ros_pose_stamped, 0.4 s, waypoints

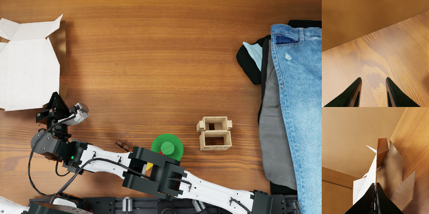R 331 329 93, 99 16 -3, 3 -36 -93, 3. L 131 575 205, 35 68 -64, 89 -46 0, 31. Camera 29 35 866, 32 -3 -95, -1 -100 2
right_pose: {position: {x: 0.3306, y: 0.3288, z: 0.0928}, orientation: {x: -0.620, y: 0.359, z: -0.541, w: 0.440}}
right_gripper: {position: 0.0027}
left_pose: {position: {x: 0.1308, y: 0.5755, z: 0.2046}, orientation: {x: -0.772, y: -0.473, z: -0.363, w: 0.221}}
left_gripper: {position: 0.0307}

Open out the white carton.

right_pose: {position: {x: 0.3948, y: 0.2729, z: 0.1320}, orientation: {x: -0.652, y: 0.267, z: -0.484, w: 0.519}}
right_gripper: {position: 0.0000}
left_gripper: {position: 0.0303}
